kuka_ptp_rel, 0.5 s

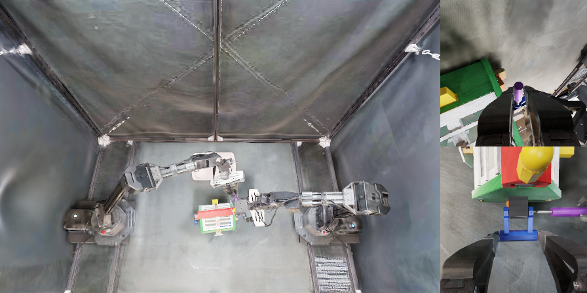R joints -7 -12 44 11 32 -23, 27 -129 96, -4 43 -90, 99 12 1, 45. L joints 25 37 -21 -38 66 -55, 104 -87 100, -45 -39 -80, 12 -92 39, 10. Camera -208 8 1243, 44 -2 -90, 0 -100 3

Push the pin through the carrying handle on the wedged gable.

R: GRIP(0.0)
L: PTP_REL {A1 -1.49, A2 -0.74, A3 1.28, A4 -0.05, A5 -1.34, A6 -0.87}
L: GRIP(0.0)
